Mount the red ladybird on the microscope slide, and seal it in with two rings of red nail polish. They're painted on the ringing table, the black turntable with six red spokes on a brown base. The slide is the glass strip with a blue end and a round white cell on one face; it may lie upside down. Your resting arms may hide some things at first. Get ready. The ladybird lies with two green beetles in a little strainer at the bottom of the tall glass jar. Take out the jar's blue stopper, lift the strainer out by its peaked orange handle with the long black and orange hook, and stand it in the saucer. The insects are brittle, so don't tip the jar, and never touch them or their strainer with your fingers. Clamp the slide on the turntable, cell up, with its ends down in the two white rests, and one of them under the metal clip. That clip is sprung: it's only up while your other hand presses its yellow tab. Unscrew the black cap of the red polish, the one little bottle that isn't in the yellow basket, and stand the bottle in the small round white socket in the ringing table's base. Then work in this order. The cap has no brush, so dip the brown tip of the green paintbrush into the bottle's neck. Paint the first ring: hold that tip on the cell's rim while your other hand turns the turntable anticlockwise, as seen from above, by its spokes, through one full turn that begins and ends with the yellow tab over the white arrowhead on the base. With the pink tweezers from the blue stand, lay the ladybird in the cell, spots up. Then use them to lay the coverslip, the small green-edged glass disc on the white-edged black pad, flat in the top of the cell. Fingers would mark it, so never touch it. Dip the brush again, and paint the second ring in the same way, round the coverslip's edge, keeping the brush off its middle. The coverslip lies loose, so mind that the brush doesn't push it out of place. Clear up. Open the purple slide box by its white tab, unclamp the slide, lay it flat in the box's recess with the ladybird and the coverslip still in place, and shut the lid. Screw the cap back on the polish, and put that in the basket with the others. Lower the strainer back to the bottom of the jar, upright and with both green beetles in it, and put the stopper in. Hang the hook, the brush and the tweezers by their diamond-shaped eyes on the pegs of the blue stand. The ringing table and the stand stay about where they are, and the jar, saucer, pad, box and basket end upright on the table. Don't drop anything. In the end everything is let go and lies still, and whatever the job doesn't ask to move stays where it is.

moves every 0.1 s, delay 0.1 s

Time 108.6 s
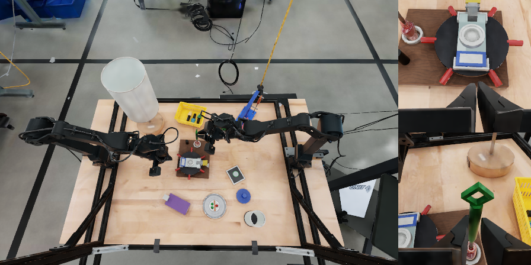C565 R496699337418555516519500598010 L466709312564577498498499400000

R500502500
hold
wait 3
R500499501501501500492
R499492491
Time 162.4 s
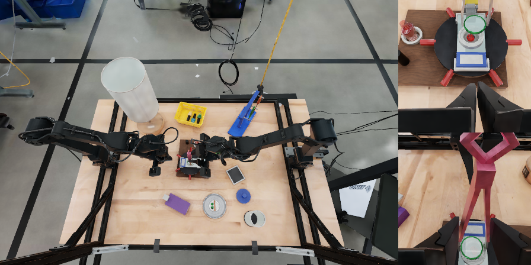C565 R486699311416554499499499600026 L466709312564577498498499400000

R498504501
R499506500
R500506500
R500506501
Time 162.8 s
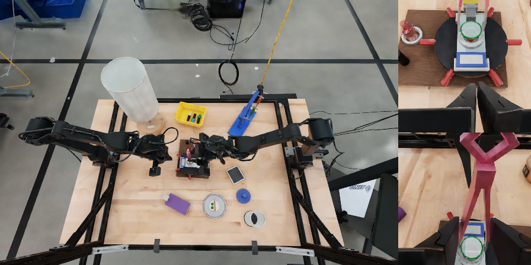C565 R486701311416554499498500600026 L466709312564577498498499400000

R500505500
R500503500
hold
hold
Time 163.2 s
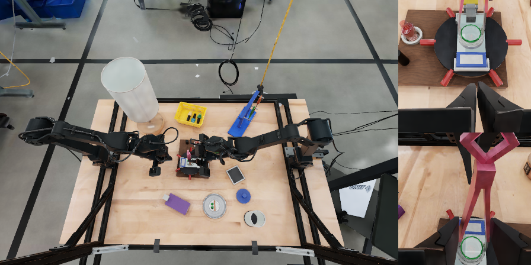C565 R486702311416554499498499600026 L466709312564577498498499400000

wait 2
R500501500
R500502500
R501502500
R501502499
hold
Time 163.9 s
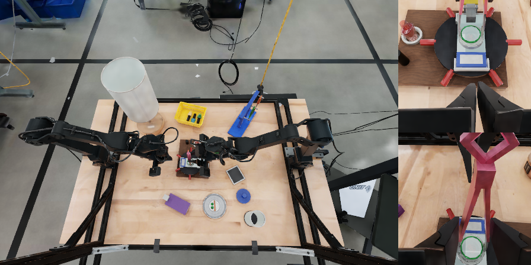C565 R486703311416554499498499600026 L466709312564577498498499400000

hold
hold
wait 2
R500500500500499501504
hold
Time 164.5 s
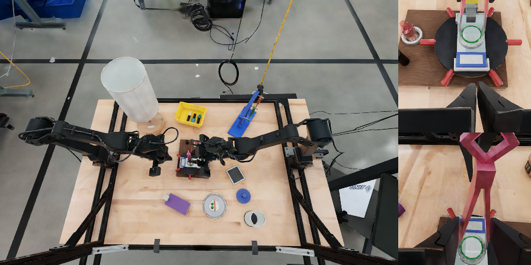C565 R486703311416554498498499600028 L466709312564577498498499400000

hold
hold
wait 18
R500496500
R500491500
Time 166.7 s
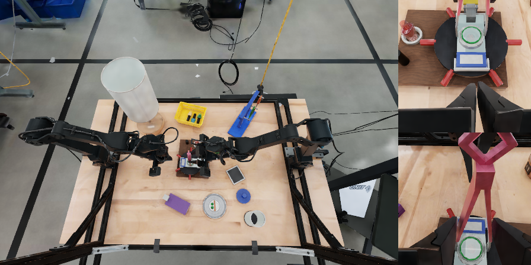C565 R486703311416554498498499600030 L466709312564577498498499400000

R501481500500501500500
R502474501
R516479504500506500488
R530489508499512500488
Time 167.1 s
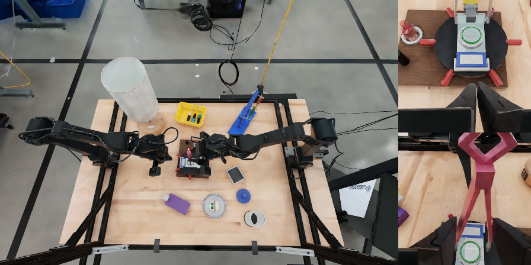C565 R488695312416554500500499600027 L466709312564577498498499400000

R528497507499511500492
R527498508500509500500
R531499510500509500500
R536500511500510500500
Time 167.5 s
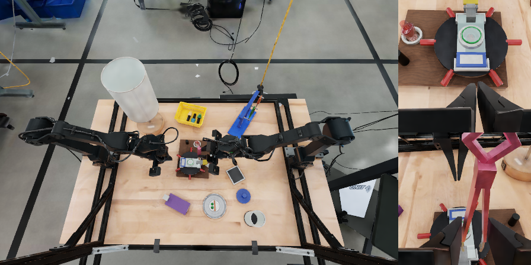C565 R501694315417554513515499599021 L466709312564577498498499400000

R522501507500507500500
R522501507500505500500
R529500510500506500500
R535502512500507500500
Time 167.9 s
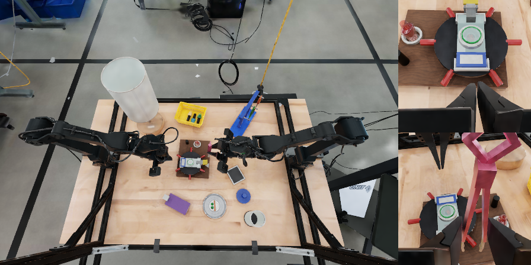C565 R513694319419554521525499597021 L466709312564577498498499400000

R522501508500505500500
R522502509500504500500
R528503512500505500500
R535504515500506500500
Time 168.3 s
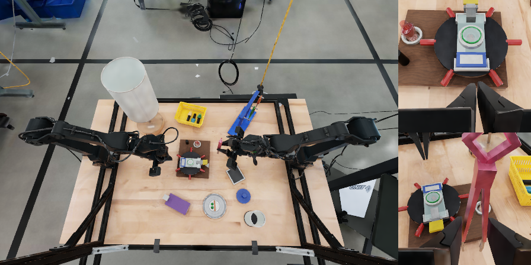C565 R522695323420554526530499595021 L466709312564577498498499400000

R522502509500504500500
R521503510500504501500
R526504514500505501500
R533507517500506500500
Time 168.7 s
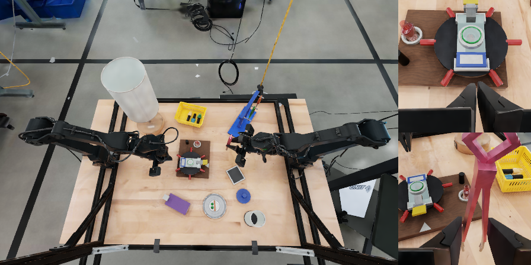C565 R532696328422554531537499593021 L466709312564577498498499400000

R521504510500504500500
R519506511500504500500
R524507516500505501500
R530510521499506500500
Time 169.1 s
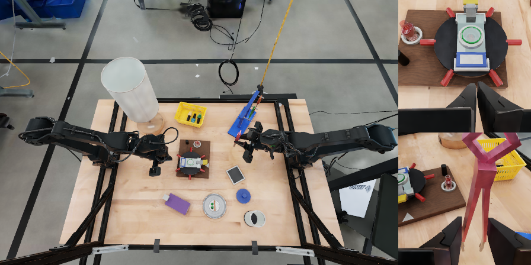C565 R542698334424553537544499590021 L466709312564577498498499400000

R519507512
R516508512500503500500
R518509516501504500500
R519510518501504500500
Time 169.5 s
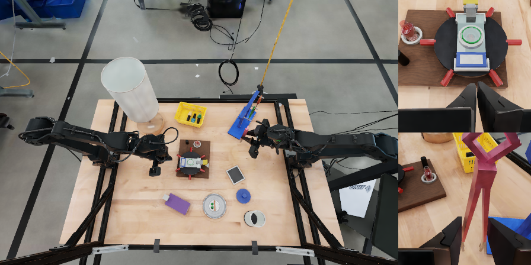C565 R550702340427554541549499587021 L466709312564577498498499400000

R515508513500503500500
R510505508
R507505507500502500500
R506506508
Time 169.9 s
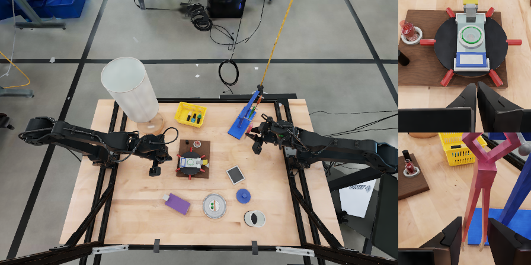C565 R555705344428554544551499586021 L466709312564577498498499400000

R505505507
R503503505500501501500
R503502504
R503502504
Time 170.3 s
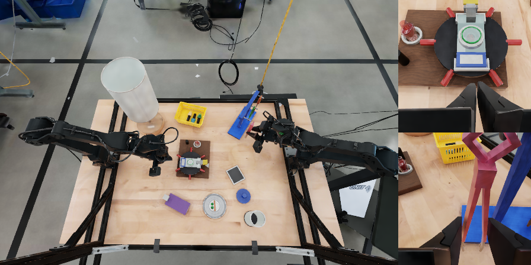C565 R557706346429554545553499585021 L466709312564577498498499400000

R503502504500501500500
R502502503
R502503504
R501502503
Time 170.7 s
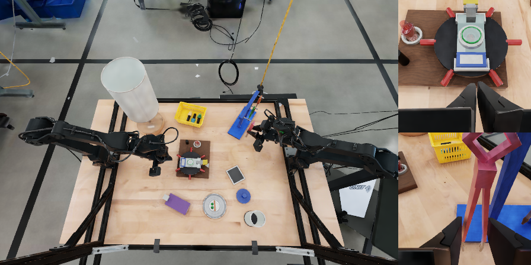C565 R558707348429554545554499584021 L466709312564577498498499400000

hold
hold
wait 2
R496500503501501501500
R491500506
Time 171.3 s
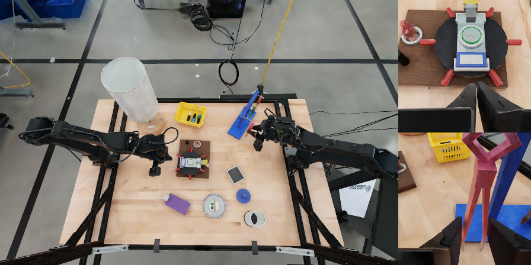C565 R557708348429553545553499585021 L466709312564577498498499400000

R489499508
R490499508
R493499504
R494499504
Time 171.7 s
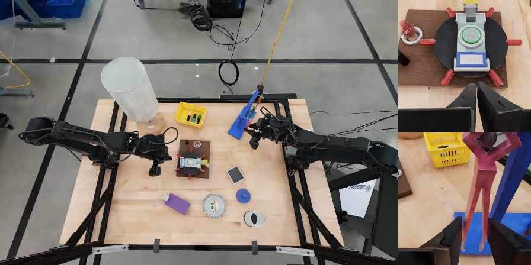C565 R553707351429553546554499584021 L466709312564577498498499400000

R494500504
R494499504
R495499503
R497499502
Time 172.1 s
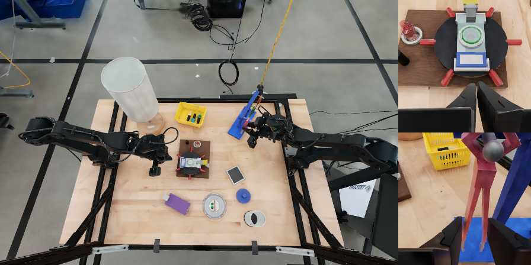C565 R551708352429553546554499584021 L466709312564577498498499400000

R499502502
R499504501
R499505501
R499504500
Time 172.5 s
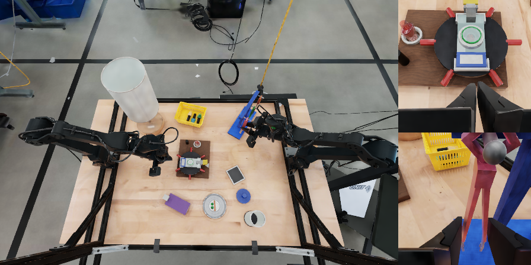C565 R551709353429553546554499584021 L466709312564577498498499400000

R500502500
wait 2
R500502499
hold
R501501500500500500524
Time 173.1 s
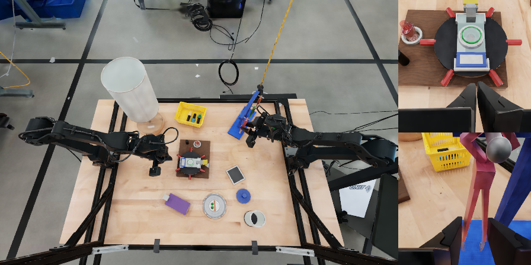C565 R550709353428552546554499584021 L466709312564577498498499400000

R501501500500500500524
R501502500500500500515
hold
hold
